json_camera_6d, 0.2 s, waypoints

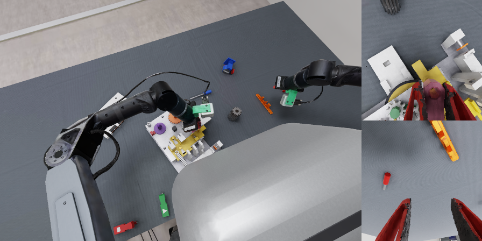R 437 -145 775, 2 0 100, -99 -13 2, 37. L 69 12 678, 53 36 77, 5 89 -44, 18. Camera 773, 0 -38 -93
{"right": {"position": [0.437, -0.145, 0.775], "rotation": [-0.128, 0.992, -0.002, -0.992, -0.128, 0.019], "gripper": 0.037}, "left": {"position": [0.069, 0.012, 0.678], "rotation": [0.849, -0.272, -0.452, 0.049, 0.894, -0.445], "gripper": 0.018}}

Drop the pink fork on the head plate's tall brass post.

{"right": {"position": [0.486, -0.158, 0.812], "rotation": [-0.367, 0.929, -0.054, -0.925, -0.358, 0.129], "gripper": 0.038}, "left": {"position": [0.073, 0.020, 0.687], "rotation": [0.867, -0.154, -0.474, -0.041, 0.926, -0.375], "gripper": 0.000}}
